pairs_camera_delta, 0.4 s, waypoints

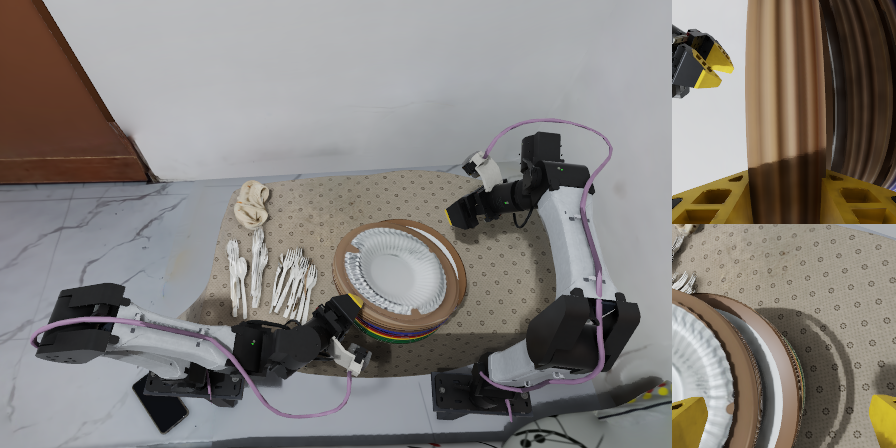R 266 -39 867, -54 9 84, 75 -41 53, 84. L 36 160 801, 73 -41 55, -22 62 75, 29. Camera 965, 2 -51 -86

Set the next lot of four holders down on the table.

R: position x=+10 y=-10 z=-11 rotation rx=-3.1 ry=-2.6 rz=-0.3 | L: position x=+1 y=-14 z=-24 rotation rx=+4.2 ry=+4.8 rz=-3.0 grip=-29
